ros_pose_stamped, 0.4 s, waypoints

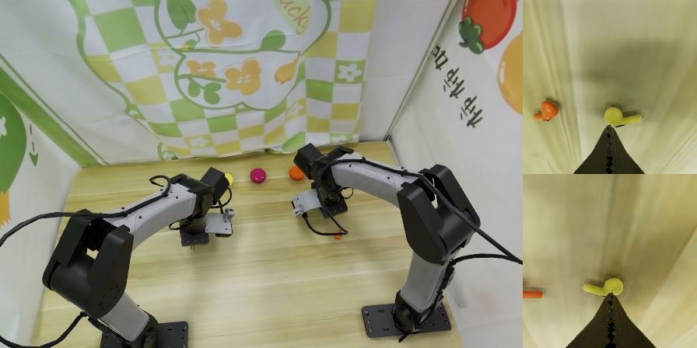R 296 -179 32, 8 -20 -98, 98 18 4, 0. L 242 203 37, 5 23 -97, -99 -9 -7, 0. Camera -86 36 855, 53 -3 -85, -8 -100 -1
right_pose: {position: {x: 0.2961, y: -0.1792, z: 0.0318}, orientation: {x: 0.637, y: 0.763, z: -0.053, w: 0.096}}
right_gripper: {position: 0.0000}
left_pose: {position: {x: 0.2417, y: 0.2033, z: 0.0366}, orientation: {x: -0.734, y: 0.668, z: 0.060, w: 0.102}}
left_gripper: {position: 0.0000}

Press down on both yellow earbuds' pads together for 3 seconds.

right_pose: {position: {x: 0.2980, y: -0.1797, z: 0.0284}, orientation: {x: 0.630, y: 0.766, z: -0.063, w: 0.109}}
left_pose: {position: {x: 0.2394, y: 0.2049, z: 0.0291}, orientation: {x: -0.729, y: 0.672, z: 0.077, w: 0.107}}
left_gripper: {position: 0.0005}
